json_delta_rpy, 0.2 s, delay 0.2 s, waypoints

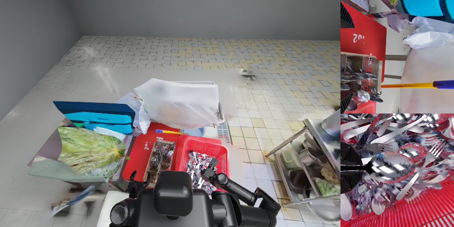R 251 -255 140, 7 -5 -100, -60 -80 0, 9. L 268 229 278, 96 -14 -24, -14 -99 1, 94. Camera -42 -4 1337, 63 3 -77, 1 -100 -2

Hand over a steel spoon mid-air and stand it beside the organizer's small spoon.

{"right": {"position": {"x": 1.0, "y": 17.5, "z": 66.5}, "rotation": {"roll": 0.5, "pitch": -6.1, "yaw": 9.5}, "grip": 0.00}, "left": {"position": {"x": -6.8, "y": -6.7, "z": 18.4}, "rotation": {"roll": -6.3, "pitch": 3.3, "yaw": -4.0}, "grip": 0.47}}
